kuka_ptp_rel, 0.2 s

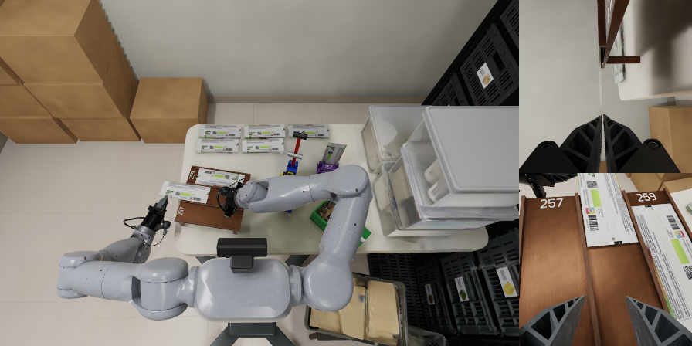R joints 4 -64 -29 -112 96 26 -21, 366 101 135, 29 52 -80, 92 -37 9, 36. L joints 60 -16 6 -80 16 -1 64, 409 363 82, 94 -34 -3, -3 1 -100, 1. Camera -91 -32 1212, 48 -1 -88, -1 -100 1

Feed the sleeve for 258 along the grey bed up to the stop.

R: PTP_REL {A1 9.68, A2 2.49, A3 -1.14, A4 -5.21, A5 -1.24, A6 10.71, A7 8.93}
L: PTP_REL {A1 -0.64, A2 2.13, A3 -0.18, A4 -2.59, A5 0.78, A6 0.48, A7 -0.69}
L: GRIP(0.0)
